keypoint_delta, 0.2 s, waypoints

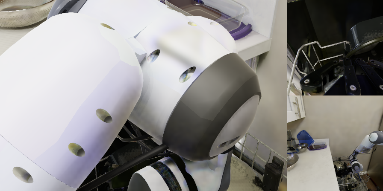R -72 756 753, -46 35 82, 89 14 43, 5. Camera 568, 0 57 82, 100 0 0

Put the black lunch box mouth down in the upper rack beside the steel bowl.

R502502503473495487529504514
